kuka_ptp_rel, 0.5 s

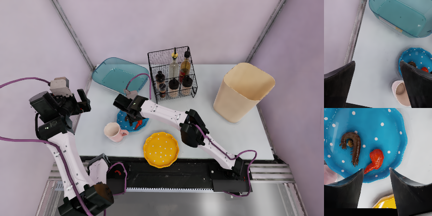R joints 64 144 136 -60 21 40, 278 169 74, 48 15 -86, 32 -95 1, 50. L joints 33 49 56 -37 21 11, 255 408 274, 89 14 -43, 16 -99 0, 85. Camera -124 8 849, 51 3 -86, 1 -100 -3

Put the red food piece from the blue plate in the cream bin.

R: PTP_REL {A1 -0.43, A2 2.17, A3 -1.96, A4 4.28, A5 -0.19, A6 -0.42}
R: GRIP(50.3)
L: GRIP(85.6)
